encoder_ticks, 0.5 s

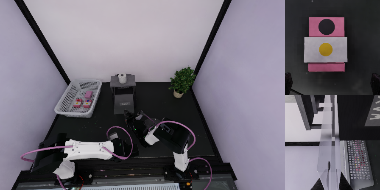R joints 51 109 37 73 21 91, 341 24 149, 87 50 0, 0 0 -100, 8. L joints -78 95 57 -57 -30 -104, 136 75 57, 46 18 -87, 42 -91 3, 80. Camera -113 -54 847, 65 -4 -76, -4 -100 2
2633,3294,2470,2874,2289,3079,8,1164,3134,2701,1399,1711,865,80

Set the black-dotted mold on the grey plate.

2633,3294,2470,2874,2289,3079,0,1150,3148,2697,1369,1683,838,80
